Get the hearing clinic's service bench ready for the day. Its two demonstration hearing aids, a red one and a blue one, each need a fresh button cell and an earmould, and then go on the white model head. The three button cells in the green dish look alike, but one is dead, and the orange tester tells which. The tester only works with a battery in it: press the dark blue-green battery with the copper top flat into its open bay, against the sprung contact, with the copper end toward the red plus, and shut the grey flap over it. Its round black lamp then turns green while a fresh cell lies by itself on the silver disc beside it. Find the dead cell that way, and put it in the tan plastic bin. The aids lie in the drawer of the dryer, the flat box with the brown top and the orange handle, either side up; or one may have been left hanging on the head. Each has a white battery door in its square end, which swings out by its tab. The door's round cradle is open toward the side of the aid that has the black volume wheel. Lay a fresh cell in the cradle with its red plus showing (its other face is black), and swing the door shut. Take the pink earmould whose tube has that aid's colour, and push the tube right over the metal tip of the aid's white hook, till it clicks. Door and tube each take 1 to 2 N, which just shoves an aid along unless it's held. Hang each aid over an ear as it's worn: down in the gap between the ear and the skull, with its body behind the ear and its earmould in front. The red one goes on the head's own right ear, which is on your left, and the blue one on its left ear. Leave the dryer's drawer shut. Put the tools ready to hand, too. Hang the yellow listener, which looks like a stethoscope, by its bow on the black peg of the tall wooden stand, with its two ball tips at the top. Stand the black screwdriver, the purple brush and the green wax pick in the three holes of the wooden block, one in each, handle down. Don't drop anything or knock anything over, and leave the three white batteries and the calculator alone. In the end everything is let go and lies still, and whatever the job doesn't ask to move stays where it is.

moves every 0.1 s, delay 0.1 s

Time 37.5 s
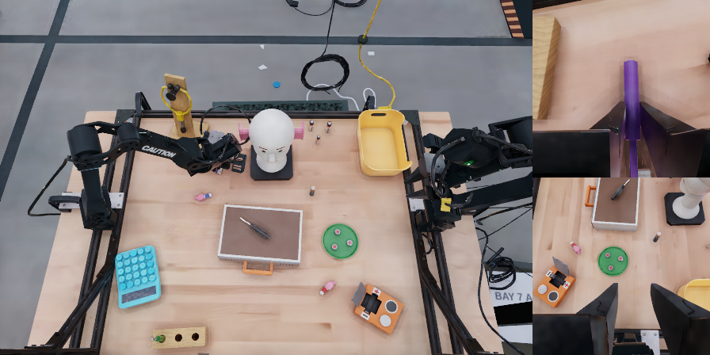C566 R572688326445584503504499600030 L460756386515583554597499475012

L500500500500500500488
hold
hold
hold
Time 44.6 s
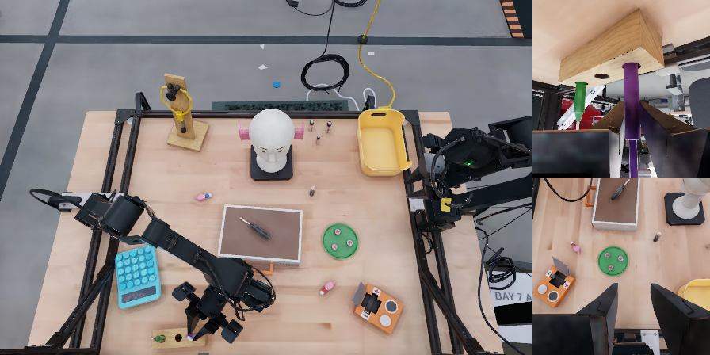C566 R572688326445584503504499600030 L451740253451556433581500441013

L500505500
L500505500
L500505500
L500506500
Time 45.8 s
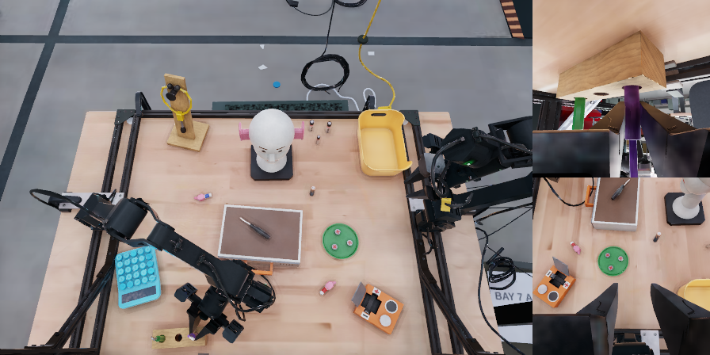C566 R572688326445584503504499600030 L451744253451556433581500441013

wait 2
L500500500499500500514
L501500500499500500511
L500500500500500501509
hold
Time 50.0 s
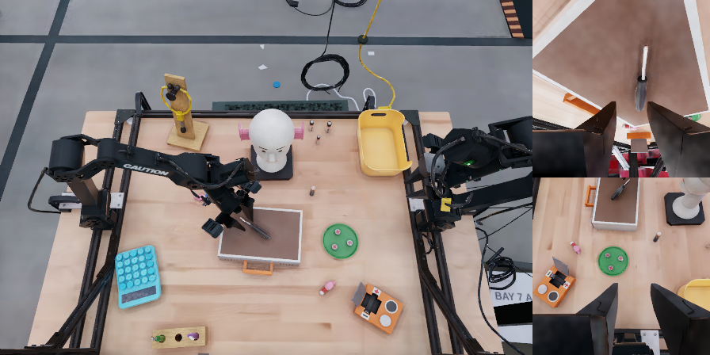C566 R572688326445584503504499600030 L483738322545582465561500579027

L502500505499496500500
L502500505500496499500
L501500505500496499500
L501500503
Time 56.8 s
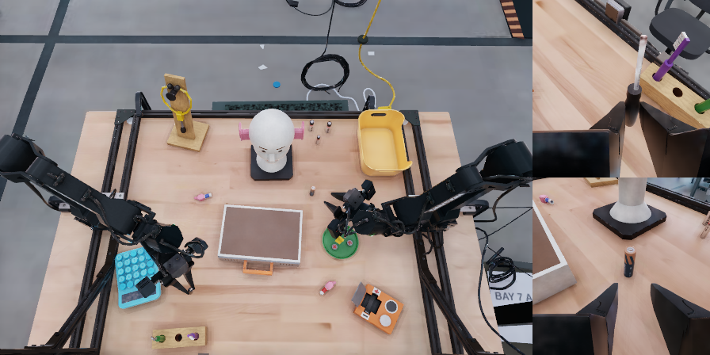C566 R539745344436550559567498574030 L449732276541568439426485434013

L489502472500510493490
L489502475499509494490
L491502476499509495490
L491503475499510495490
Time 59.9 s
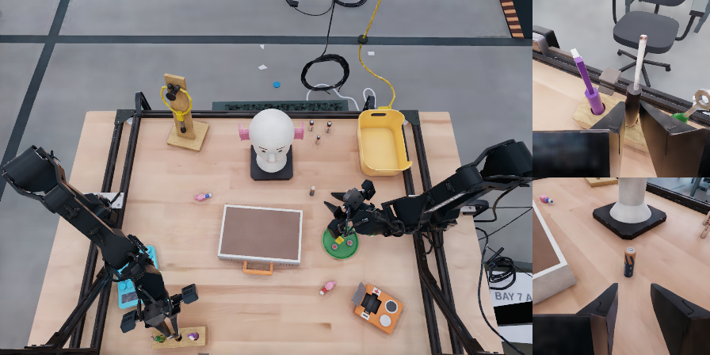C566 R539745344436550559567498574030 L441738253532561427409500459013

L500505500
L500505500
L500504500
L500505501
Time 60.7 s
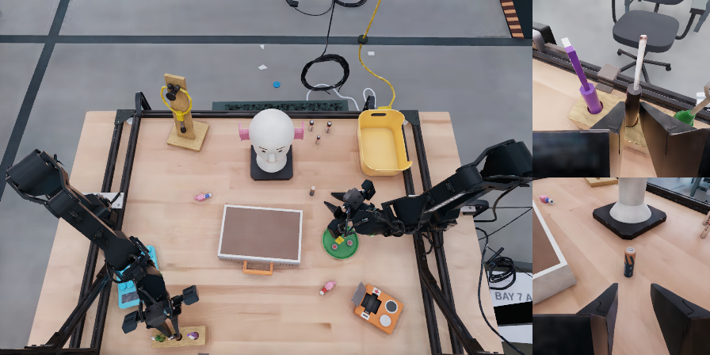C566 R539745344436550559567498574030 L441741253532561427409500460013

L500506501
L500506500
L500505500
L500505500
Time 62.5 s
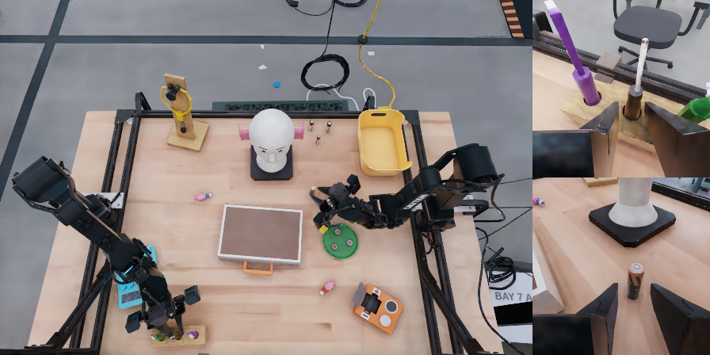C566 R529751351435548559567500574030 L441746253533561428409500459022

R496503503
R497502502500500500470 L497494507
R498500501500500500470 L495491512
R500500500500500500483 L494491513
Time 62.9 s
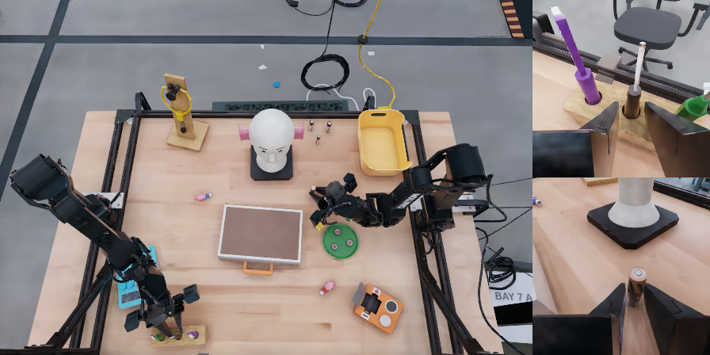C566 R528752352436549559567500574013 L440744255533561428409500459022

R500500500500500500488 L497495507
R501501500500500500488 L497496506
R501500500500500500488 L497495506
L497495507
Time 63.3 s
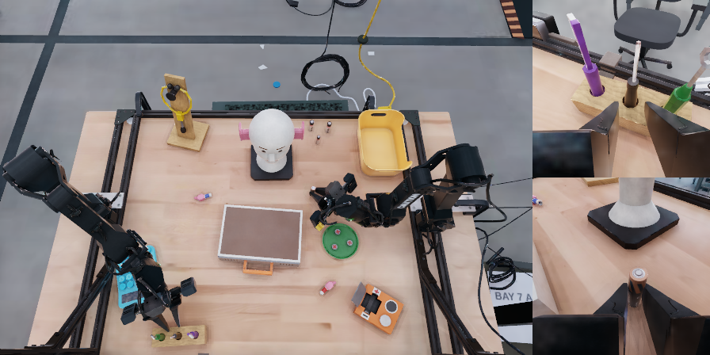C566 R528752352435548559567500574013 L439741258533561428409500459022

L498496505
L498497504
L498497504
L498498504
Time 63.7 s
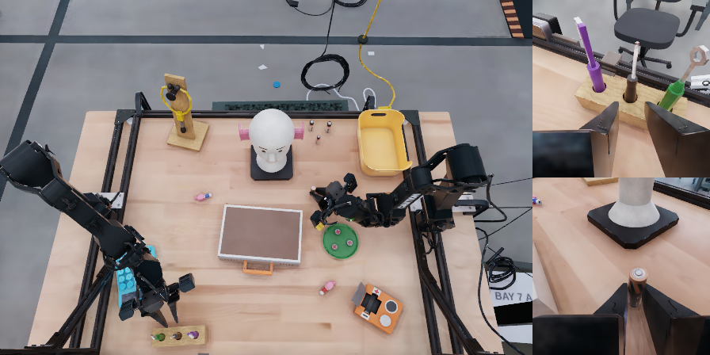C566 R528752352436549559567500574013 L438740260533561428409500459022

L498498504
L498498503
L499499502
hold
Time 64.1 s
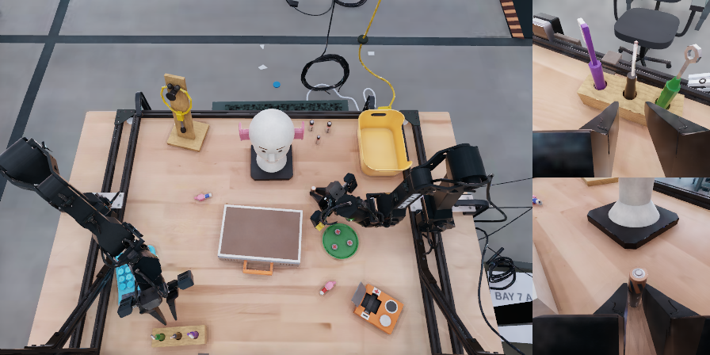C566 R528751352436549559567500574013 L438739261533561428409500459022

hold
hold
R501487498
R503473496
R510473486494500502490
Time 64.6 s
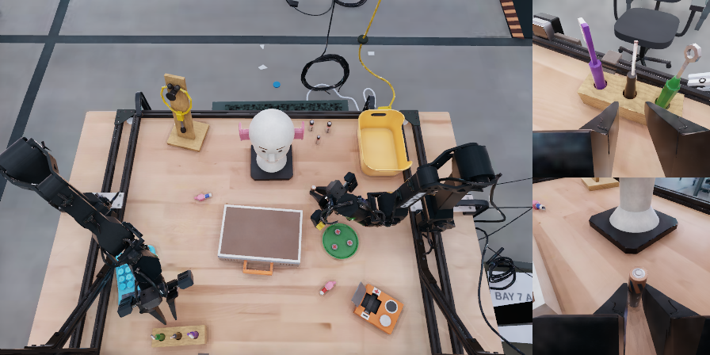C566 R529747351436549559567499574013 L438739261533561428409500459022

R516478478488500504490
R515486480488500504490
R516489479488500504490
R518488475486501505490
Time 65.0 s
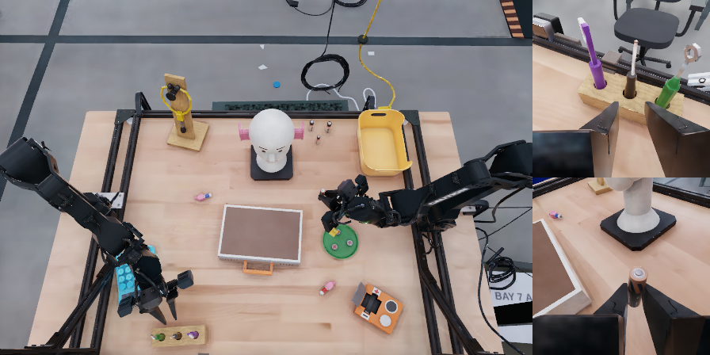C566 R534740344433553552567513573013 L438739261533561428409500459022

R515492479488501503490
R514491478488501503490
R517489474486501504490
R514492480488501503490
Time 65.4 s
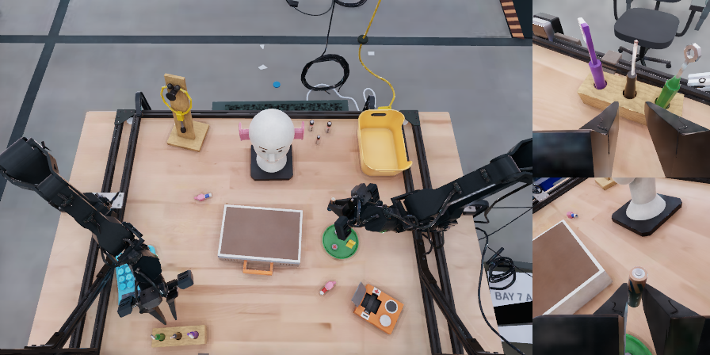C566 R541736333431559542567531567013 L438739261533561428409500459022

R513492480488502502490
R516491474485502502490
R518490469481503502490
R518491470481503502490
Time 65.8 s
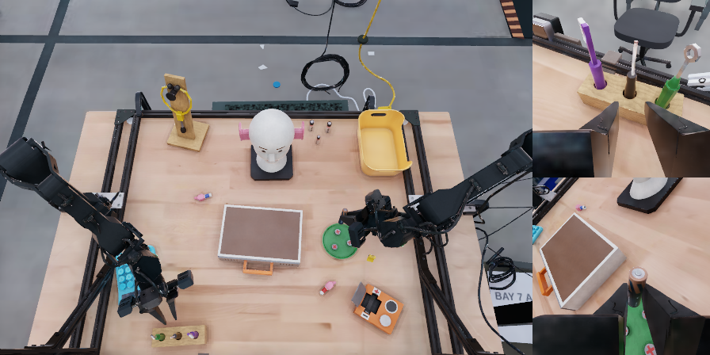C566 R547733323430564532568546557013 L438739261533561428409500459022

R517491470481504501490
R517493470481504500490
R516495471481505499490
R515497471481505498490
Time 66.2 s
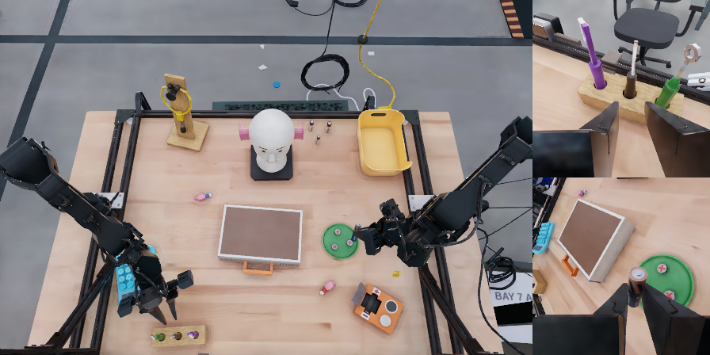C566 R554730311431570518570559540013 L438739261533561428409500459022

R513498471481506497490
R512500472482506496490
R511502473482506495490
R511503474483507494490
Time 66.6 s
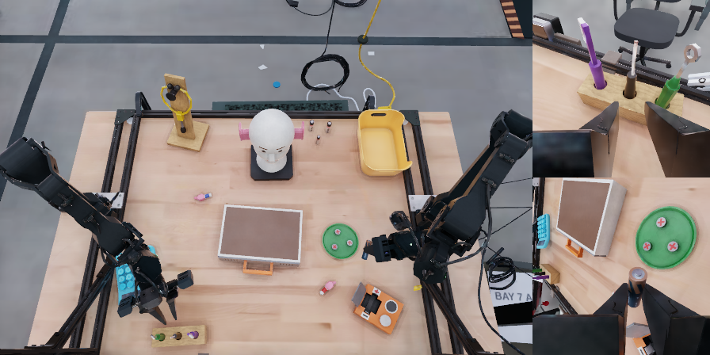C566 R559730300436577505576562518013 L438739261533561428409500459022

R510505475483508494490
R509506476483508493490
R507509478484508492490
R505509478485508492490
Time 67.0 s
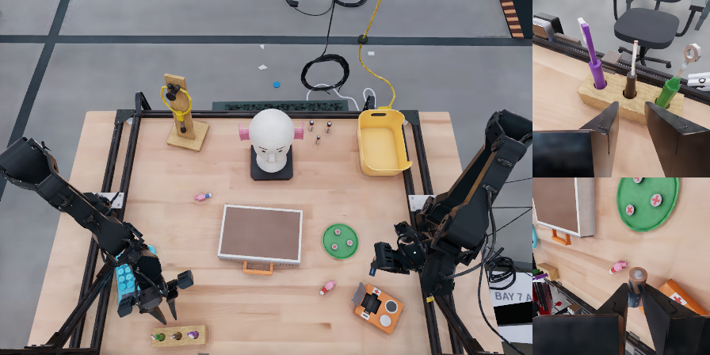C566 R563732291444582494583556495013 L438739261533561428409500459022

R504511479486509491490
R504512479486509490490
R503514480487510489490
R502515480488510489490
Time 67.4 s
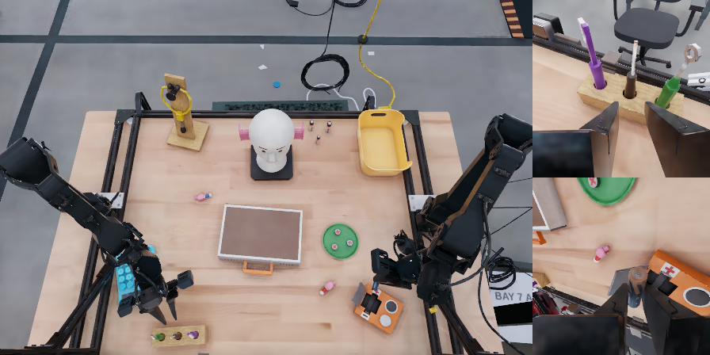C566 R564737282454587485587542474013 L438739261533561428409500459022

R500516482489510490490
R500515485491509491490
R499513489493508492490
R499511493495506494490
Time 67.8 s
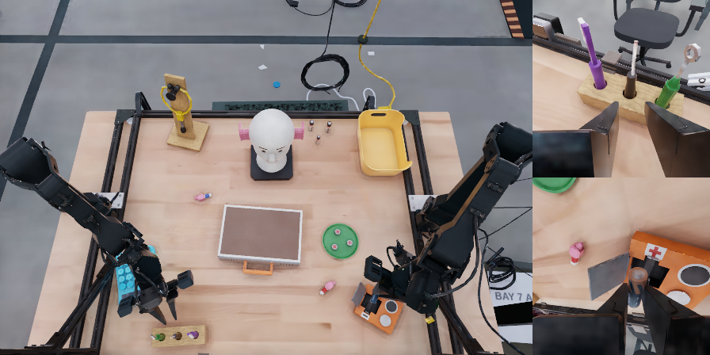C566 R565743276463590479587526459013 L438739261533561428409500459022

R498509495497505495490
R499507496498504496490
R499506496498503497490
R499505496498502497490
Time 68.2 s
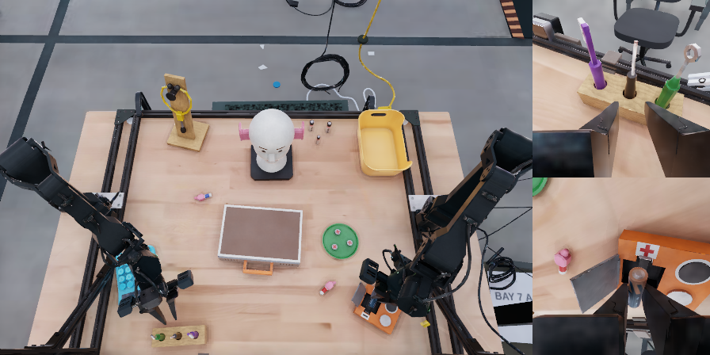C566 R564746274466591477586520453013 L438739261533561428409500459022

R499505497498502497490
R499504497498502498490
R499504498499502498490
R499504499499502498490
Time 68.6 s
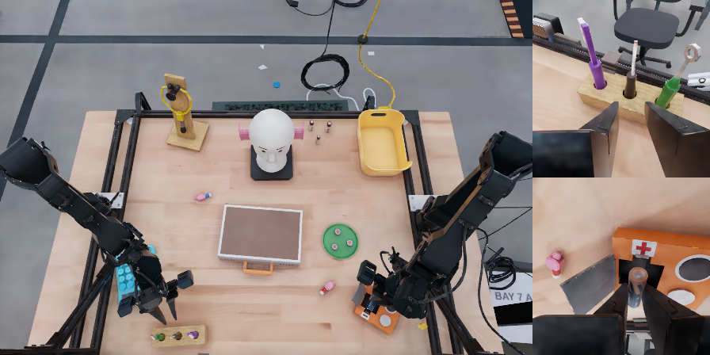C566 R564748273469592476585516450013 L438739261533561428409500459022

R499502499
hold
hold
hold
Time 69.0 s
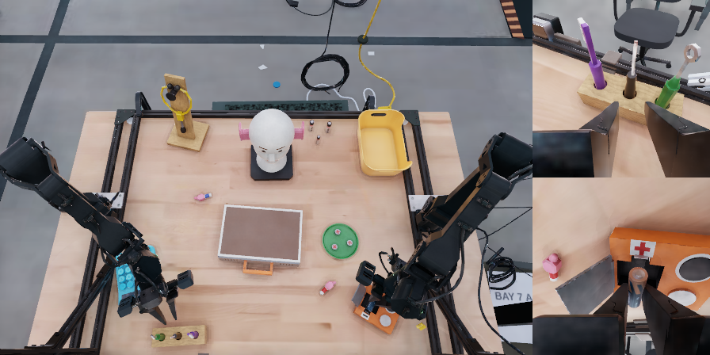C566 R564749273470592476585515449013 L438739261533561428409500459022

hold
R501503500
R501504499
R500505499
R500505500
R500505499
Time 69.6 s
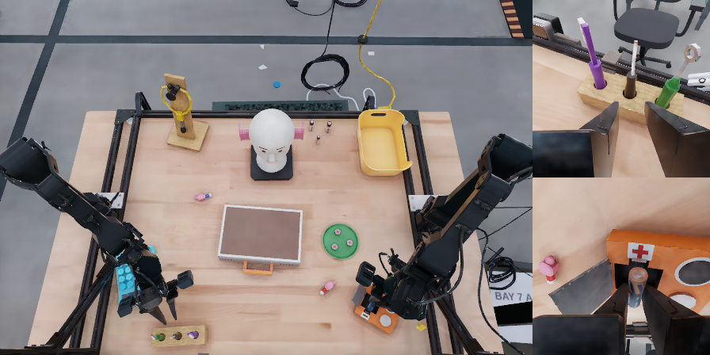C566 R564750273470592476585515449013 L438739261533561428409500459022

R500505499
R499504499
R499504499499501501490
R499505499498500502490
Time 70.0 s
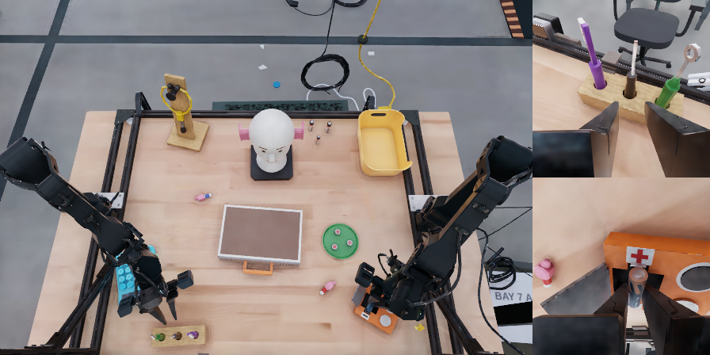C566 R564752272469592475585515449013 L438739261533561428409500459022

R499505500
R500505500497500502490
R501505500496499502490
R500505501496499502490
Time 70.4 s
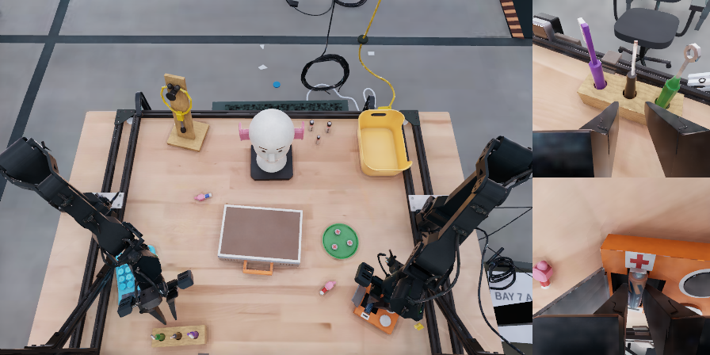C566 R563754272466590472584515448013 L438739261533561428409500459022

R500504501496499502490
R500504500495499503490
R500504500496499502490
R500503500
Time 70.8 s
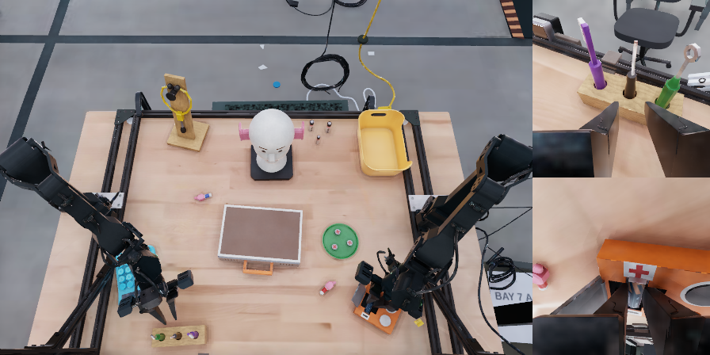C566 R563755272463586465584515449013 L438739261533561428409500459022

R501502501
R500500500
hold
hold
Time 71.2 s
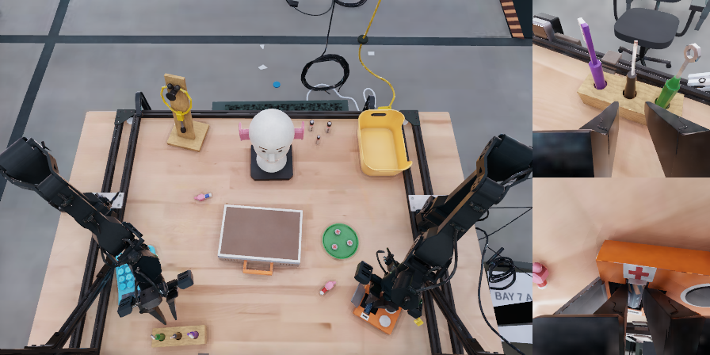C566 R563755272464586465585515449013 L438739261533561428409500459022

hold
hold
R500500500499500500514
R500500500499500500508
R501500500500500500505
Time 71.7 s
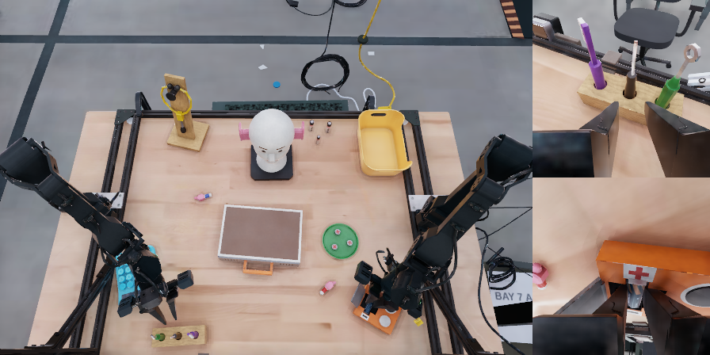C566 R563755272464586465585514449022 L438739261533561428409500459022

hold
hold
hold
hold
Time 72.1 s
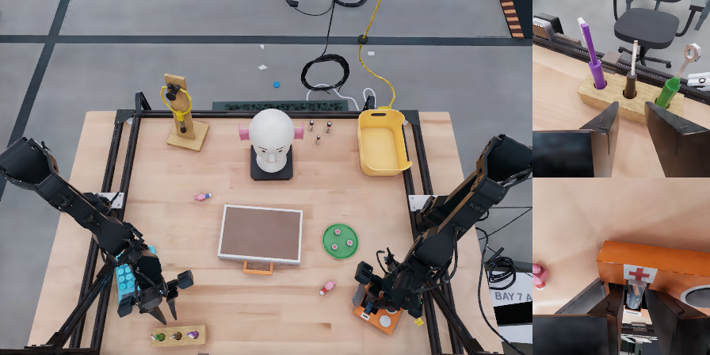C566 R563755272464587465585514449020 L438739261533561428409500459022

R502486503
R504473507
R493462506500500500480
R482459504500500500480
R472470508500500501491
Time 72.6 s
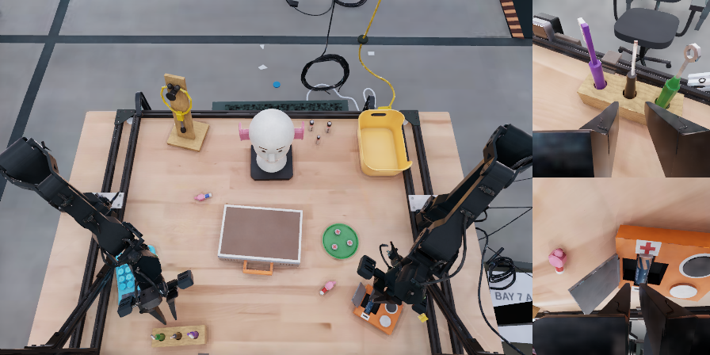C566 R560742274464586465585514449000 L438739261533561428409500459022

R470486515
R479496512
R482505509
R480513511
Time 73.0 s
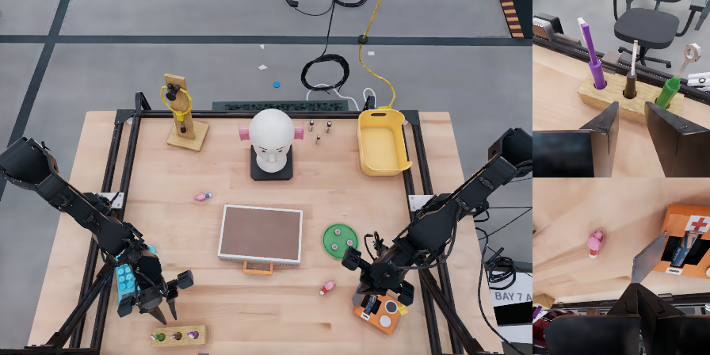C566 R551740278464586465584514448000 L438739261533561428409500459022

R490518506
R505519497
R517514489
R520507488
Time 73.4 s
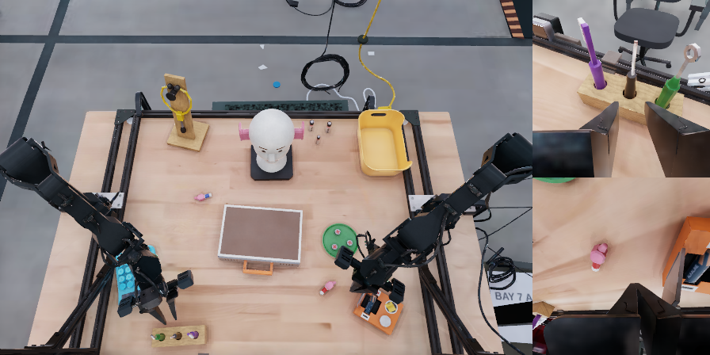C566 R551746278464586465585515449000 L438739261533561428409500459022

R514502491
R512503493
R512504493
R512504493
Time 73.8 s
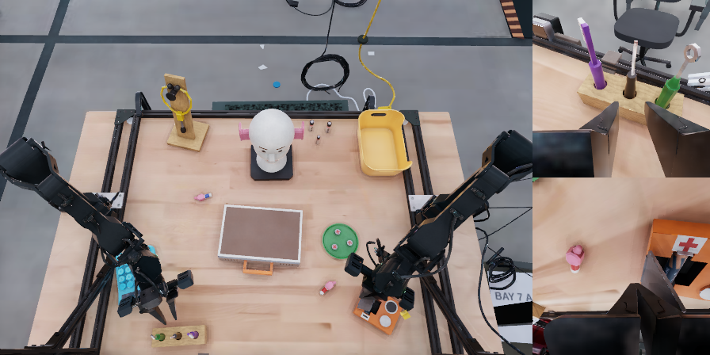C566 R558748275464587465585515449000 L438739261533561428409500459022

R506502496
R505502497
R505503497
R506503497
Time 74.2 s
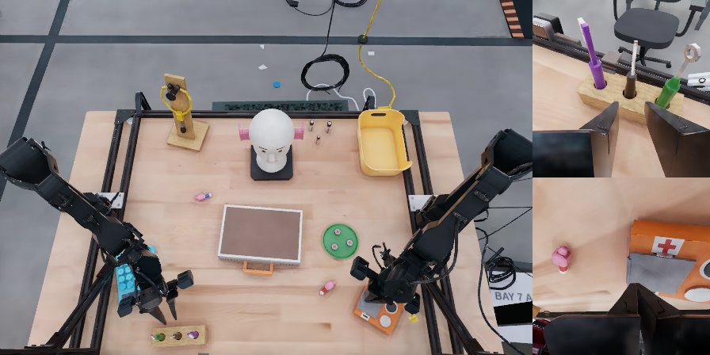C566 R560748273464586465585515449000 L438739261533561428409500459022

R504501497
R504502497
R504502497
R504502498
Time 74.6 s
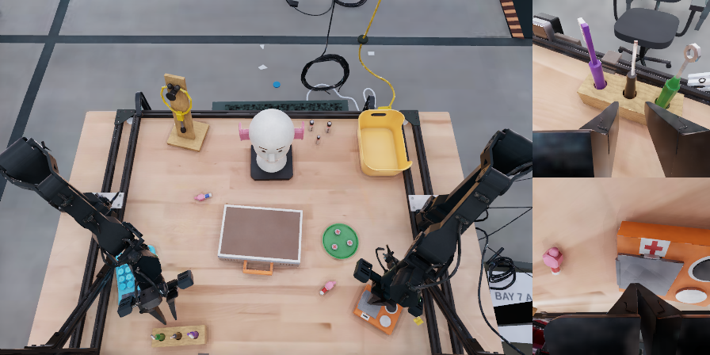C566 R562749272464586465585515449000 L438739261533561428409500459022

R503502498
R502501499
hold
hold
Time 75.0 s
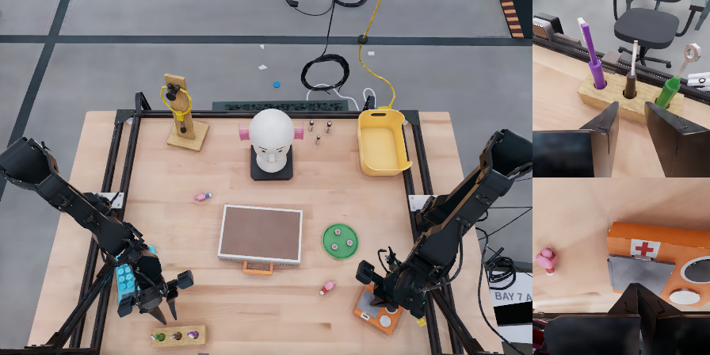C566 R563750271464586465585515449000 L438739261533561428409500459022

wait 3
R498493507504500499514
R497486514508499498506
R494490522513499497505
R493498528517498496500
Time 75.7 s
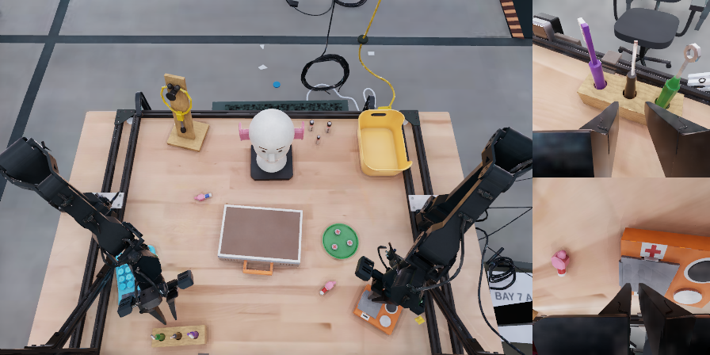C566 R562747277466590474585517451004 L438739261533561428409500459022

R492501530518498494506
R492501530517498493506
R493502529516497492507
R493502530515497491505
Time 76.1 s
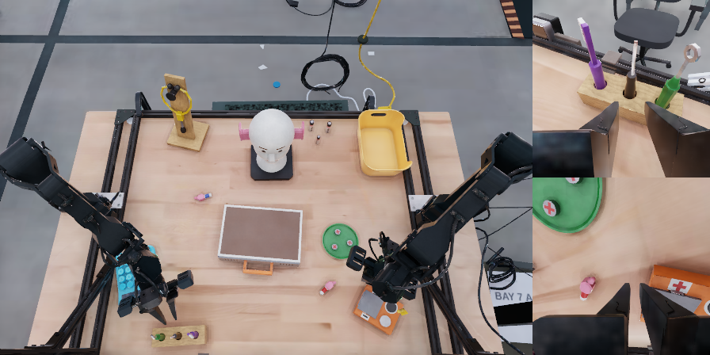C566 R559747289476597495589520459011 L438739261533561428409500459022

R493501530514497489507
R492501530514497488505
R493501528512497488507
R494501524509497490505
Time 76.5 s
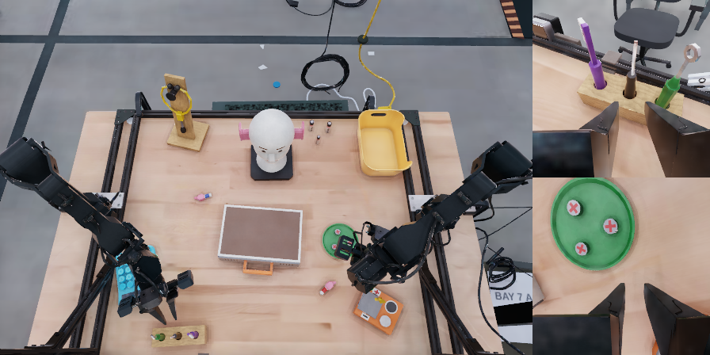C566 R556748301491599513593513466019 L438739261533561428409500459022

R495500519507497491500
R497500511504498495500
R497500509503499495500
R498500509503499495500
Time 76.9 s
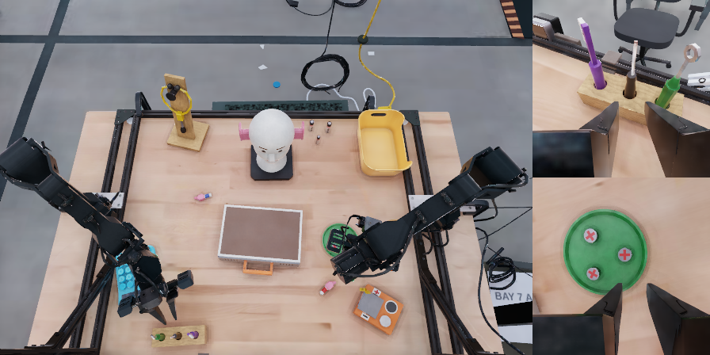C566 R555748306500598519595506469022 L438739261533561428409500459022

R497500509503499495500
R498500507502499496500
R498500505501499497500
R498500504501499498500
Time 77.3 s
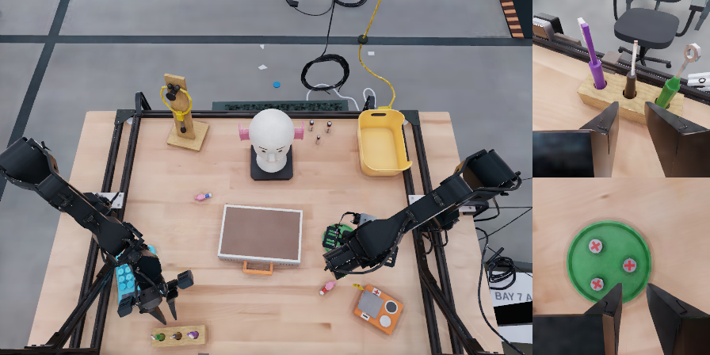C566 R554748310505597523595502470022 L438739261533561428409500459022

R498500505502499498500
R498500505502499497500
R498500505501499497500
R499499503
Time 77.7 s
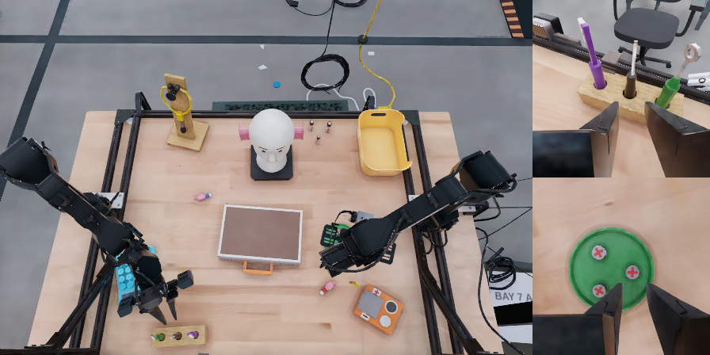C566 R554748312509596525596499472022 L438739261533561428409500459022

hold
hold
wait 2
R500507501
R502513503
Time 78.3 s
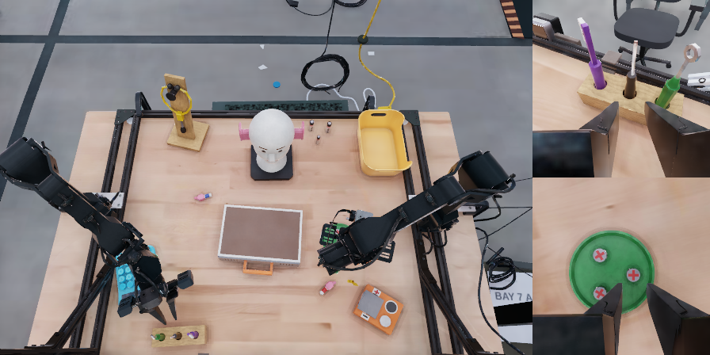C566 R554749312510596525596498472022 L438739261533561428409500459022

R502514504
R501511503
R501509502
R500508502
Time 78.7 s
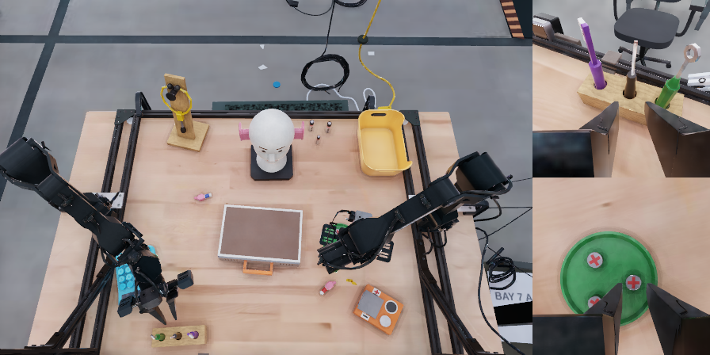C566 R555753313510596525596498472022 L438739261533561428409500459022

R501506502
R501506502
R501505502
R501505501
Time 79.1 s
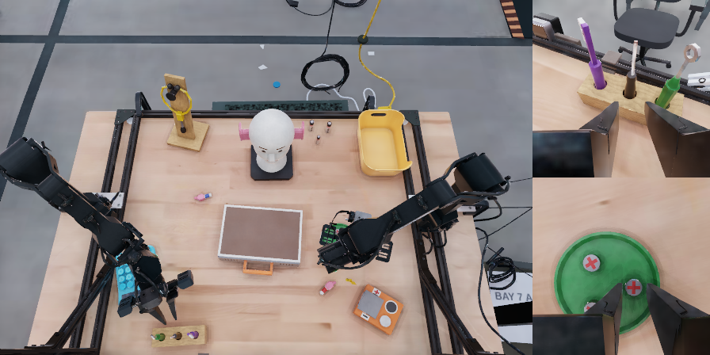C566 R555756314510596525596498472022 L438739261533561428409500459022

R500505501
R500504501
R500502501501500500477
R501501501501500500477
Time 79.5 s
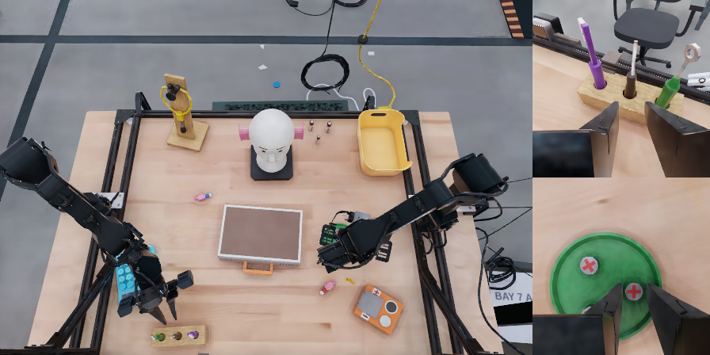C566 R555757314509596525596498472014 L438739261533561428409500459022

R500500501500500500486
R500500501500500500486
R501500501500500500486
hold
